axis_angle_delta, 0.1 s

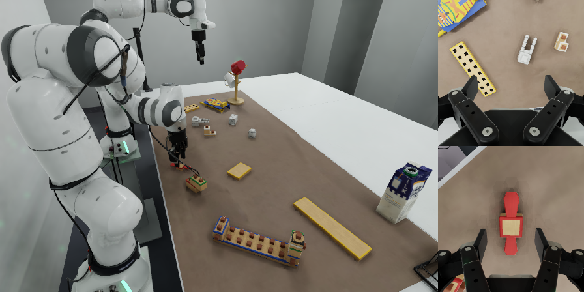R 258 -45 41, 1 0 -100, 58 81 0, 62. L 487 397 354, 3 1 -100, -11 -99 -1, 88. Camera 146 -903 647, 28 80 -53, 95 -33 0

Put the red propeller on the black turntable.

right position: -0.1 -0.2 -0.1; rotation: 0.35 0.61 -0.71 0.4; gripper: 6.2
